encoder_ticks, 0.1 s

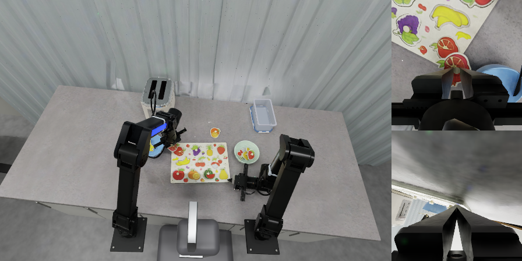R joints -14 127 25 22 -57 -101, 234 -165 18, 28 79 -54, -95 14 -29, 0. L joints -19 123 83 -43 -1 -51, 389 125 77, 7 -1 -100, -53 84 -5, 11. Camera -104 19 1037, 52 -1 -86, 2 -100 2
1889,3490,2327,2297,1402,895,0,1836,3449,2991,1557,2033,1471,11

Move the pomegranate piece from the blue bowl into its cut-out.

1889,3490,2328,2291,1456,892,0,1831,3491,3031,1524,2060,1405,0
